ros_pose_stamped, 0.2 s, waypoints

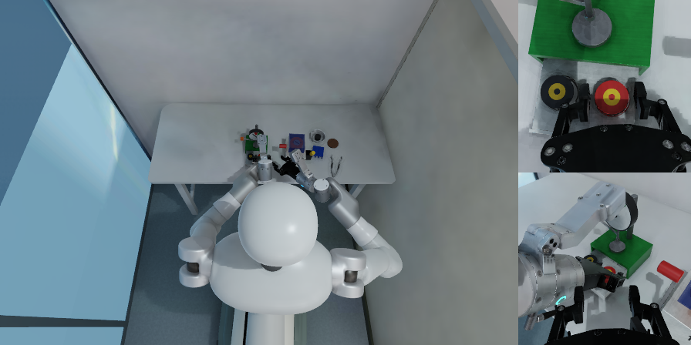R 495 -21 159, 67 66 -34, 70 -71 0, 45. L 590 67 37, 70 12 -71, 17 -99 0, 42. Camera -165 26 1303, 46 3 -89, 7 -100 0
right_pose: {position: {x: 0.4953, y: -0.0212, z: 0.1587}, orientation: {x: -0.757, y: -0.309, z: -0.533, w: 0.217}}
right_gripper: {position: 0.0449}
left_pose: {position: {x: 0.5903, y: 0.0667, z: 0.0374}, orientation: {x: -0.920, y: -0.079, z: -0.382, w: 0.032}}
left_gripper: {position: 0.0418}

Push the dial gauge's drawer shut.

right_pose: {position: {x: 0.4956, y: -0.0215, z: 0.1585}, orientation: {x: -0.757, y: -0.309, z: -0.533, w: 0.217}}
right_gripper: {position: 0.0462}
left_pose: {position: {x: 0.5890, y: 0.0661, z: 0.0435}, orientation: {x: -0.921, y: -0.077, z: -0.381, w: 0.031}}
left_gripper: {position: 0.0422}
